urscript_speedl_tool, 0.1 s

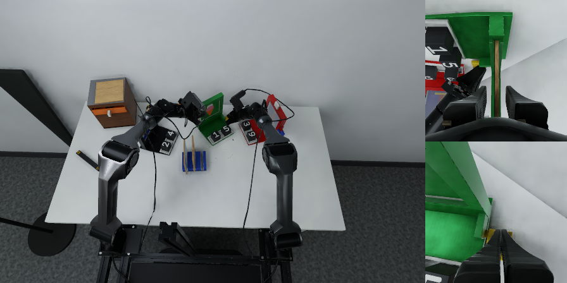R 94 971 659, -45 78 43, 74 5 68, 0. L -44 877 615, 63 65 42, -56 0 83, 25. Camera 1001, 1 88 47, 100 -1 0

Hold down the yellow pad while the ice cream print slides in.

speedl(in_tool([0.051, -0.012, -0.070, 0.08, -0.16, -0.03]), a=5) # right
rq_move(255) # right
speedl(in_tool([0.007, -0.002, -0.071, 0.00, 0.00, 0.00]), a=5) # left
rq_move(188) # left
